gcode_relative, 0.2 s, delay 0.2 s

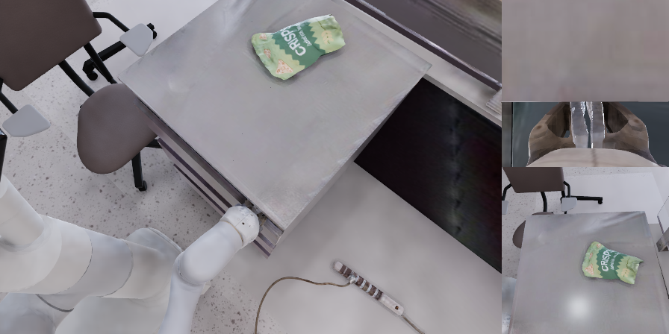R 429 -225 -109, 91 -2 -41, 3 100 0, 0. Camera 230 -327 676, 27 24 -93, 67 -74 0

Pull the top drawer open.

G91 G1 X-14.0 Y0.8 Z-1.3 A0.3 B3.1 C-3.8 S0.0
